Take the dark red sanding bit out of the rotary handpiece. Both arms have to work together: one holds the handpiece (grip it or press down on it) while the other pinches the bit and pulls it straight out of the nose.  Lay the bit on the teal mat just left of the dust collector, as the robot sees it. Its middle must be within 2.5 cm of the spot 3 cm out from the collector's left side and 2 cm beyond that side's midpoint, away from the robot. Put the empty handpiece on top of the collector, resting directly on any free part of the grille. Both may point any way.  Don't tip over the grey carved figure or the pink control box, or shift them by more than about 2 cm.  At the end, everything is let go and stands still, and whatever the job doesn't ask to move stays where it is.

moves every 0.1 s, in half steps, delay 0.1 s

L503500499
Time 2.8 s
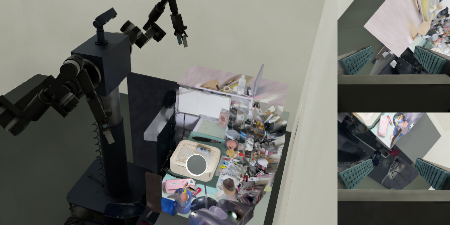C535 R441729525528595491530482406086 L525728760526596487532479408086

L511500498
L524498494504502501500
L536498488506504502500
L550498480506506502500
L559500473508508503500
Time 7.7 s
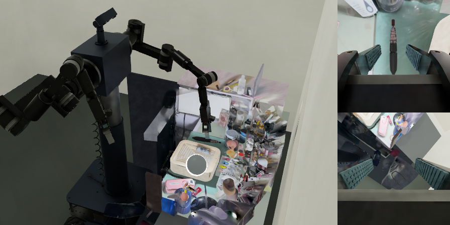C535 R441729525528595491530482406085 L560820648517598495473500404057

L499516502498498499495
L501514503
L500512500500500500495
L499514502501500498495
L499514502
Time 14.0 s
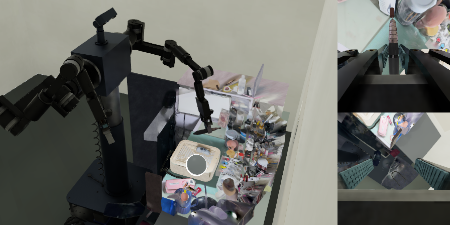C535 R441729525528595491530482406085 L557810642526596489534480408023

L427474403493476495490
L419472407493476495490
L419474417491480495490
L432480435493484495490
L459488462496490499490
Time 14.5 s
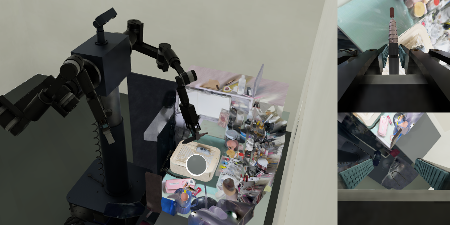C535 R441729525528595491530482406085 L538804621530594488551473419023

L484496486
L495500496
hold
hold
hold
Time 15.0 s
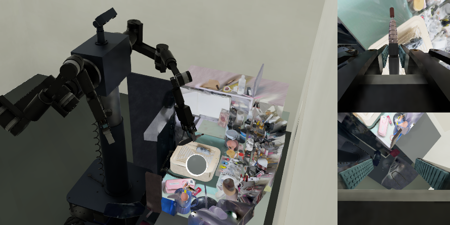C535 R441729525528595491530482406085 L534803617531594487553472420023

R509502499
R536506500498498499500
R571514503496498501500
R605528509494496500500
R632546523494492498500
R652568545497488497500
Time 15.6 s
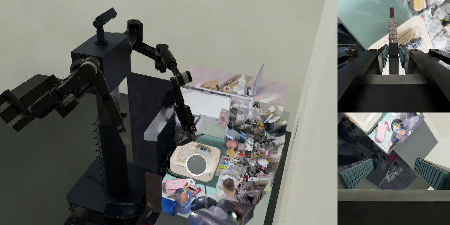C535 R460733526530595489532479408085 L534803617531594487553472420023

R663592572499484497500
R664614604504480495500
R654634639510476495500
R631644667516476497500
R604646689520478497500
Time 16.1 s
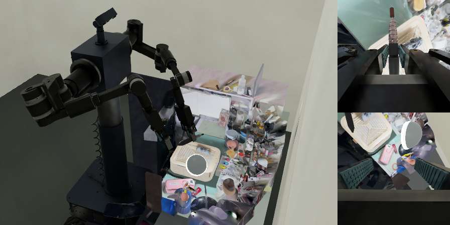C535 R503761553536593498545481413085 L534803617531594487553472420023

R575638698525480496500
R547620694525482496500
R524594673522486497500
R509566633520490499500
R502536577511494500500
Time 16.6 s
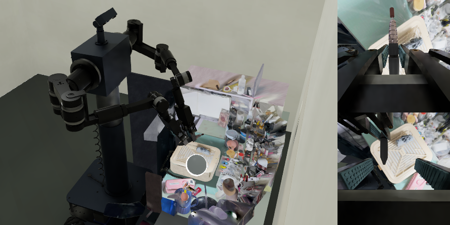C535 R519791601538589524558497419085 L534803617531594487553472420023

R500514528
R500504506
hold
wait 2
R502502501500500500480
R504508501500500500480
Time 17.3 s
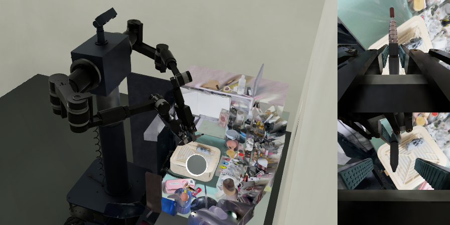C535 R519794607538589527559499420083 L534803617531594487553472420023

R505514504500500500468
R506518506500500500486
R507520505500502500485
R507518505500502500494
R506516506500500500492
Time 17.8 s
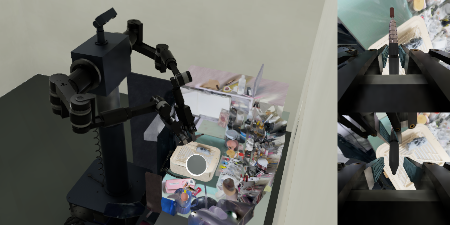C535 R521798608538588527559499419041 L534803617531594487553472420023

R506516506
R505514504
R503510503
R502504501500500500464
R500502500500500500464
